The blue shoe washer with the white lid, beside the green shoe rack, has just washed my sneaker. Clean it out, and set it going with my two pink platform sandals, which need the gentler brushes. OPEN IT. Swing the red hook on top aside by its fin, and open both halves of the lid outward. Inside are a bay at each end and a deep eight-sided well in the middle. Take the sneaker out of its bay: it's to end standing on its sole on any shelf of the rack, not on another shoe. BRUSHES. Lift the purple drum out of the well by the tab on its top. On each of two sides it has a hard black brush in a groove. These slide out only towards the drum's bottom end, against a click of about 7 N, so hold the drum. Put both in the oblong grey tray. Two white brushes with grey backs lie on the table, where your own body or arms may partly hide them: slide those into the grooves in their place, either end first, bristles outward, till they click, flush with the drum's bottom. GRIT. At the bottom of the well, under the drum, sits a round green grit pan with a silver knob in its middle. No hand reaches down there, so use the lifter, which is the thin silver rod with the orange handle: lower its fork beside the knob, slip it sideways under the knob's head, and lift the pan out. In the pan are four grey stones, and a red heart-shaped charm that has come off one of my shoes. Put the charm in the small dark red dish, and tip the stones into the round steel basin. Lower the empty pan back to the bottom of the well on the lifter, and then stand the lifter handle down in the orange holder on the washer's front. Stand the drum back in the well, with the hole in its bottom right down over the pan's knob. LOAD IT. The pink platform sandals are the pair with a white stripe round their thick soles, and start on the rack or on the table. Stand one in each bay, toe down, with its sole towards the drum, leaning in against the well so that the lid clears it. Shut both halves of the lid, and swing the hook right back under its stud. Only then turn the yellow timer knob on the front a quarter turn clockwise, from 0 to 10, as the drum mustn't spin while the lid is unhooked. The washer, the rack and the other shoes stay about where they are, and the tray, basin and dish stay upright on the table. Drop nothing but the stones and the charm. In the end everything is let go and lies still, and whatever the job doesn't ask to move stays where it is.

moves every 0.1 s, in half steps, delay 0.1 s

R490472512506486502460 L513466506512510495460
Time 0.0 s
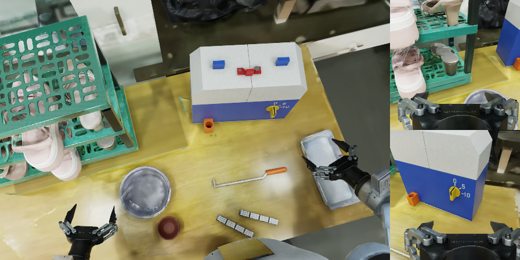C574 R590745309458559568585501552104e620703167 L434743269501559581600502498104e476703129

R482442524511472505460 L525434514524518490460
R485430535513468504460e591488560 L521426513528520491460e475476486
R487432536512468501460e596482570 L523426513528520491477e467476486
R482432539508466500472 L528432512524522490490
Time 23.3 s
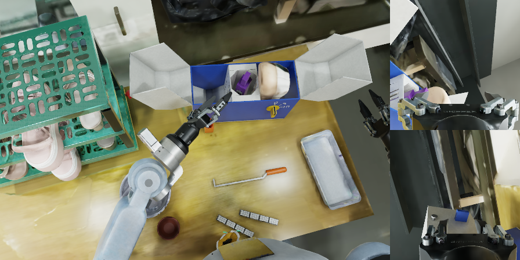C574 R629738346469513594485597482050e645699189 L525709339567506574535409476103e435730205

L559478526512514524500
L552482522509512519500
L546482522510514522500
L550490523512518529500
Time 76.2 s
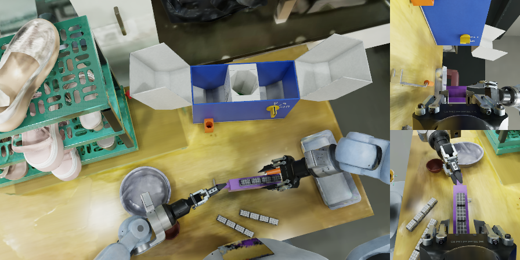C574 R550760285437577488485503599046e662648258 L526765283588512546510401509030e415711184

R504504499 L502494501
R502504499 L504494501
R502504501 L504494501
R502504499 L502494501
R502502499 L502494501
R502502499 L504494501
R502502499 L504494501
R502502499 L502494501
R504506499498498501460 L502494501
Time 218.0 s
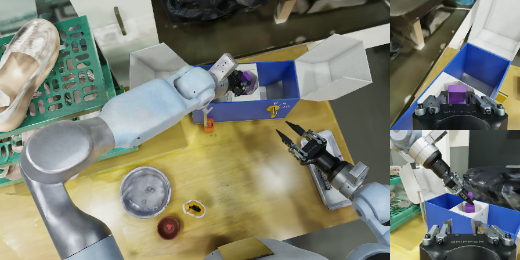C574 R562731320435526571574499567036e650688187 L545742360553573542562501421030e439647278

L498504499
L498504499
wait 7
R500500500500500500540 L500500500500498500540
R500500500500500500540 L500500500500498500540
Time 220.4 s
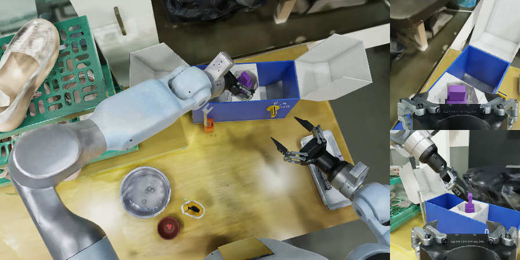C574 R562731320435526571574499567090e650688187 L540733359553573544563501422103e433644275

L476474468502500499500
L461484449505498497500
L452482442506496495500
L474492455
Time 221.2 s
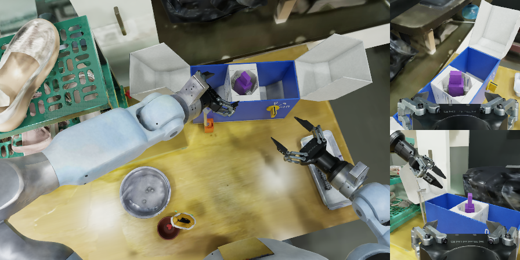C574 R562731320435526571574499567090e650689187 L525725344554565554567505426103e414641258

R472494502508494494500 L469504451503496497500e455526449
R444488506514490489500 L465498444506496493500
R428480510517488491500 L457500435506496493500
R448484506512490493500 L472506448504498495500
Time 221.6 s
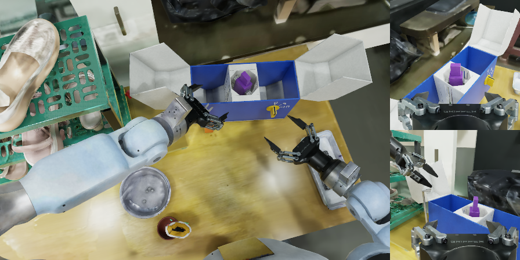C574 R554730321433525570570489571090e651692192 L517723335554559559570507429103e405644245

R448486506511490493500 L471504450504496495500
R437484508515490490500 L460502444506494495500
R429480508517488491500 L452504436506494493500e459528405
R451486504510492495500 L471504450504498495500e473526429
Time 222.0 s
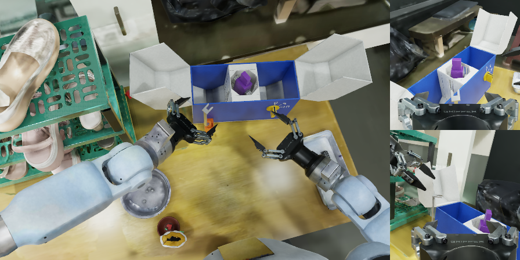C574 R542727322430523567563477574090e651697200 L508722326554553565573509432103e398647231

R451484504512492493500e491530531 L471506452502496494500
R439484503515488490500 L461500449506496493500
R430478502517488491500 L451508440504494493500
R451484502512492493500 L469508455501496496500
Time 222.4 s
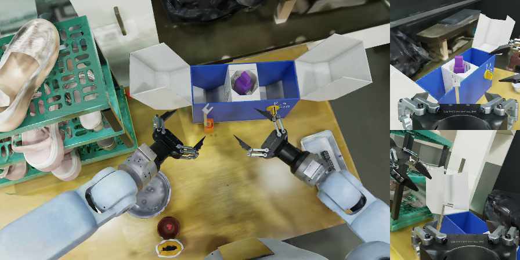C574 R531725323427521564556466575090e650704208 L499721317554547570576509436103e393651214

R451484498512490495500 L469510457499496496500
R440484497515488490500 L456506451502494494500
R433484495518488489500 L445512446502490494500e503520384
R453486497512490493500 L466510459500494494500
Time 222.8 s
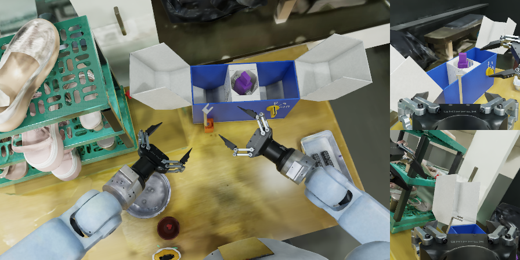C574 R519722322423520561548454575090e647709216 L490722309551544574579509440103e392653196

R452486494512490495500 L465510463500494494500
R444486492515490492500e474534532 L454508459502494494500
R434486489515488492500e468538537 L443516452500492494500
R454488493512490495500 L460514465499494496500
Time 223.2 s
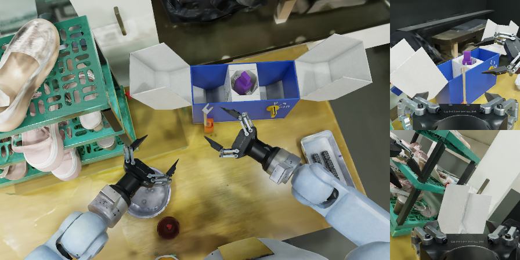C574 R508719320420518557539445574090e643715224 L481722302550539577582507443103e395654178

R456490493512490493500 L459516469499492496500
R445490490515488490500 L448516466499492496500
R435486487517488492500 L437524460495488494500
R455490491512492495500 L456518472497492497500
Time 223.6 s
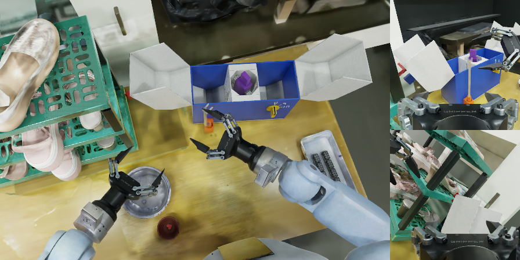C574 R497716317416517552530435570090e638720231 L470724296546537580586504449103e400653165

R455494489512490495500 L458520473497492497500e515482469
R445492488517488492500 L446520470497490495500e518478466
R436490483517488491500 L434526464497488497500
R455494489512492493500e467520526 L454520474497492497500
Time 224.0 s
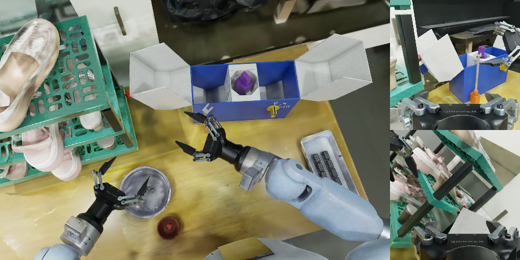C574 R487715314413516547522427565090e632724238 L460726291542536583589502455103e404651157

R454494486514490496500e468518522 L455522476497492497500
R444498484516488494500 L445522473497492495500
R437494481518486495500 L432528467495488494500
R456496487514490496500 L450522477497492497500e506484493
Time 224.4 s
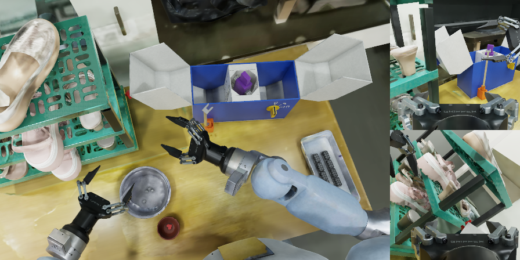C574 R476713311410514542514419557090e625727244 L448729286537535586592499460103e407648152

R456500487512492495500 L454524478496492499500e502482499
R445500482516490494500 L444528477494488498500
R435498479519486493500 L433532474492486498500
R456500485512490495500 L456524481494490498500
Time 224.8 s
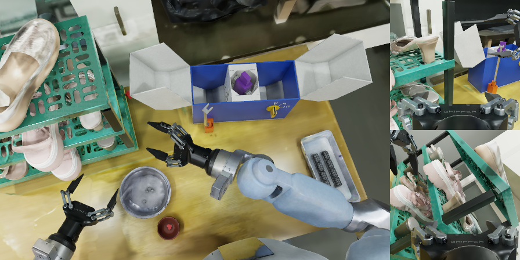C574 R466713307408514537507413549090e619729250 L437733283531537588594498467103e409646150

R456502487513492498500 L455524483496490499500
R445508482520490497500 L446528480494488498500
R438506477520488496500 L432534476492486498500
R458508486514492496500 L453524482494490498500e495486509
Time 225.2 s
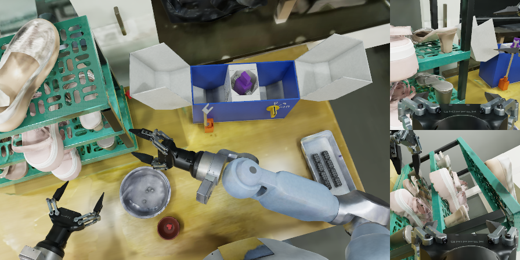C574 R455713303406512532502408539090e612731255 L426737280524539589597496475103e410645149

R456508485515492498500e467508511 L453526484496490501500e492486512
R447514482519490499500e461510511 L444530484494488500500
R438518477519488499500 L433532480494484500500
R458516488513492498500 L455526484496490499500
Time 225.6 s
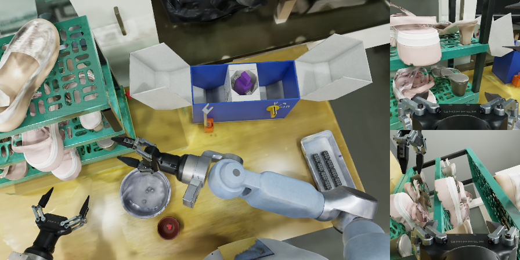C574 R445715299404508527499404527090e604732259 L414741277516541590599496484103e409644150

R458518488515494498500 L455526484496490499500
R448520485521492500500 L444526484494486500500
R440528478521490500500 L435530481494484500500
R461522491515494500500 L455522484496488501500
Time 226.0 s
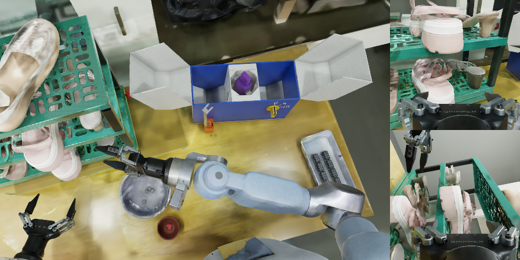C574 R435718295403504523499401514090e597733262 L403745274507543590600496494103e409644150

R460524488515494500500 L453522482498488501500
R448524485521492500500 L443520481500484500500
R442528479521490500500e458490536 L434524476499482502500
R459524490515494498500e471486533 L455520483499486502500
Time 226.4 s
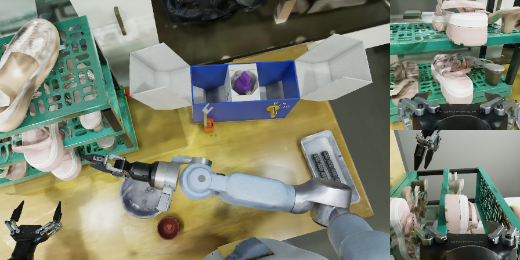C574 R425721291402501517500400501090e591732265 L391748271497543590600498504103e409645151

R484516499507498498500 L465518483498488499500
R497504503 L469516487498490499500
L469514487499492502500
Re503490518 L474512488500494500500
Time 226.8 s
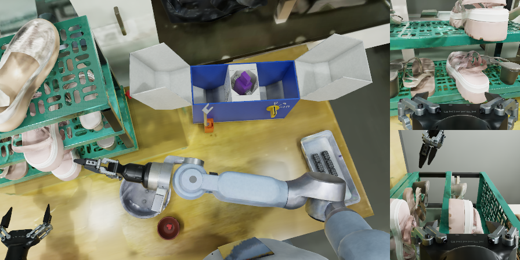C574 R423723291401501517499400499090e588731269 L384750269490542590599499512103e408646151

Re502488521 L480512490498494499500
L486510492498494499500
L490510493
R501504502 L492510493
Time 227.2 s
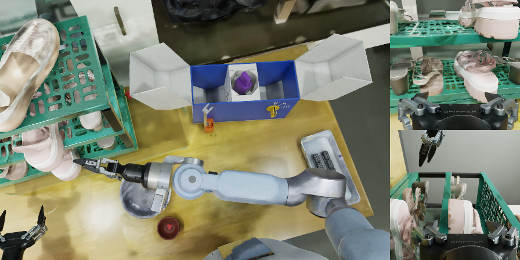C574 R423723291401501516499400498090e588730271 L380751267486542590599499516103e408646151

R501504502 L493508496500498500500e508516488
Re503490518 L493508496500496500500e509518484
Re503488520 L492508493
L495508494
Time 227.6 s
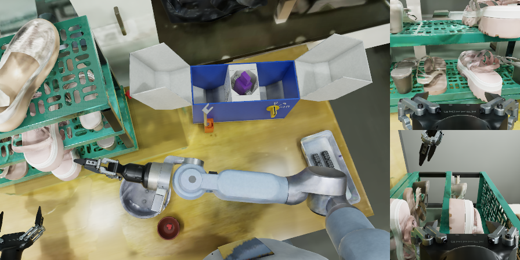C574 R423723291401501517499400498090e589729272 L378752267484541590598500518103e409648150

L499506496
L503506497
L503506497
L502506499
L503506497
L505504497
L505506497
L505506497
L504506499
L504506499
L505506497
L505506497
L505506497
R469500505 L505506497
R441500510 L505506497
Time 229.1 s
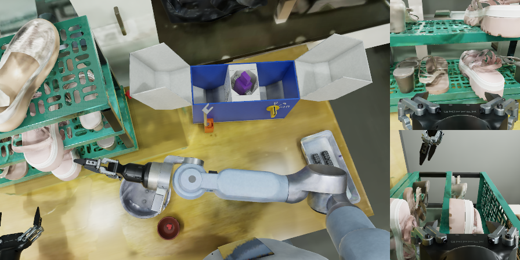C574 R421724292401501517499400498090e586728273 L377752266484542589598500518103e409648150

R433496509 L502504499
R443502510
R452504507e453484519
R459502505e462482522
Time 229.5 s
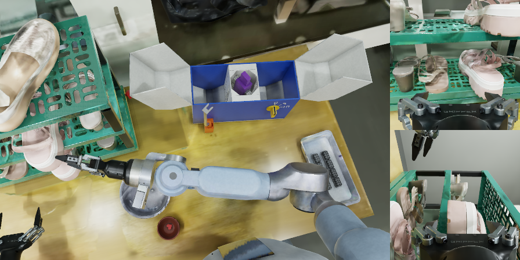C574 R409723294401501517499400499090e576727275 L377752266484542589598500518103e409648150

R476502503
R480500503
R479502502
R477496500
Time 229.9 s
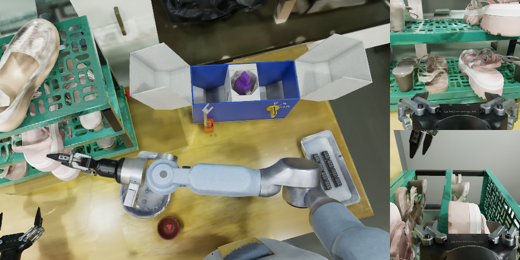C574 R404724295401501517499400498090e571725278 L377752266484542589598500518103e409648150

R483500501e486484521
R485498500e487480523
R487498500
R486498498
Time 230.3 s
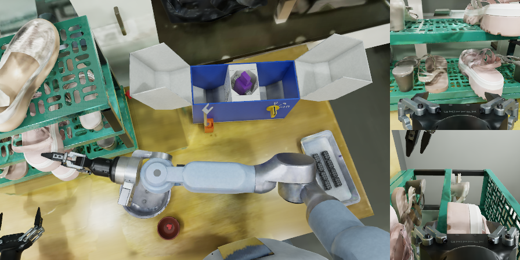C574 R402724295401501517499400498090e567723280 L377752266484542589598500518103e409648150

R486500498
R490498499
R494498498e496488513
R497498497e498488514
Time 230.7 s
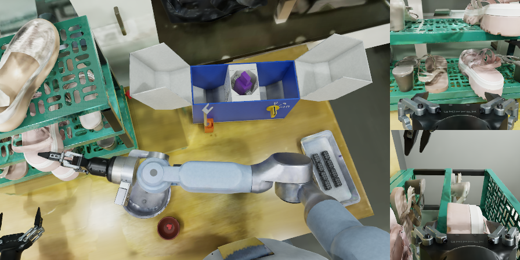C574 R400723295401501517499400499090e566722280 L377752266484542589598500518103e409648150

hold
hold
hold
hold
